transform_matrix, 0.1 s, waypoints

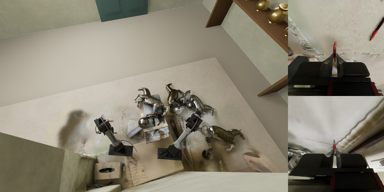R 388 -465 60, 1 4 -100, -68 74 2, 7. L 184 379 100, -4 14 -99, 99 14 -2, 10. Camera -163 3 1672, 47 3 -88, 7 -100 0
right matrix: -0.735 -0.678 0.015 0.388 -0.677 0.735 0.041 -0.465 -0.039 0.021 -0.999 0.060; gripper: 0.007
left matrix: -0.139 0.989 -0.043 0.184 0.979 0.143 0.145 0.379 0.149 -0.022 -0.989 0.100; gripper: 0.010

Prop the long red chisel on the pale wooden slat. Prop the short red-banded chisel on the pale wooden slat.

right matrix: -0.569 -0.822 0.034 0.379 -0.822 0.570 0.019 -0.461 -0.035 -0.017 -0.999 0.107; gripper: 0.000
left matrix: -0.048 0.999 -0.019 0.185 0.984 0.051 0.172 0.342 0.173 -0.010 -0.985 0.150; gripper: 0.000
